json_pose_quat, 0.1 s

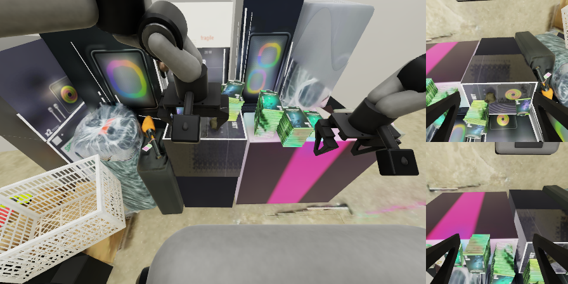R 319 -233 220, 10 1 -100, -1 100 1, 89. L 353 97 272, 16 0 -99, 4 100 0, 89. Base. Camera 65 60 511, 70 0 -72, 0 -100 0
{"right": {"position": [0.319, -0.233, 0.220], "rotation": [0.049, -0.004, 0.999, 0.003], "gripper": 0.089}, "left": {"position": [0.353, 0.097, 0.272], "rotation": [0.079, 0.020, 0.997, 0.000], "gripper": 0.089}, "base": [0.000, 0.000, 0.000]}

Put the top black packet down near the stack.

{"right": {"position": [0.319, -0.232, 0.220], "rotation": [0.049, -0.003, 0.999, 0.004]}, "base": [0.009, -0.003, 0.000]}
